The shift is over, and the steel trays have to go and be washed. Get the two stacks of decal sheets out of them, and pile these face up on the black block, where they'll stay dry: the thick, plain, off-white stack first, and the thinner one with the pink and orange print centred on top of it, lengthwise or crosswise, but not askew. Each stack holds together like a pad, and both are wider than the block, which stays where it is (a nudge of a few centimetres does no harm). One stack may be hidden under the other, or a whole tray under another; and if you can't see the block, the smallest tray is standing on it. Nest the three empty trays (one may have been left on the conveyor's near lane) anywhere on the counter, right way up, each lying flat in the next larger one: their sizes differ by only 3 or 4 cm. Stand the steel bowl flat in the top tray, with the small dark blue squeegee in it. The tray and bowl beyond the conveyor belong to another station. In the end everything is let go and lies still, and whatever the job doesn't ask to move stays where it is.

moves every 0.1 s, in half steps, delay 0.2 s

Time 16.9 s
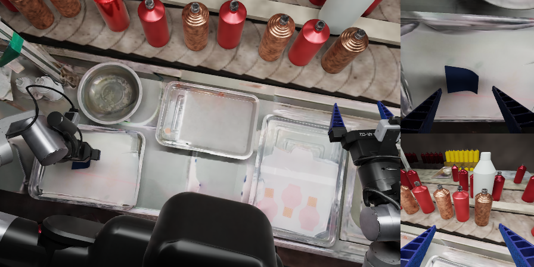C579 R595690311494526596600501506104e590702188 L409755284500600501600500494087e376640251

L494510501
L494512501500504500500
L494510503
L498510502
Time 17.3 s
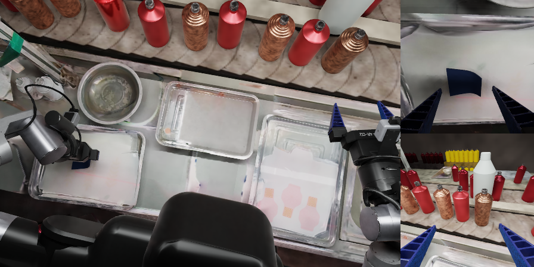C579 R595690311494526596600501506104e590702188 L407757284500600501600500491087e376641251

L498510502
L498512500
L498508500
L500508500
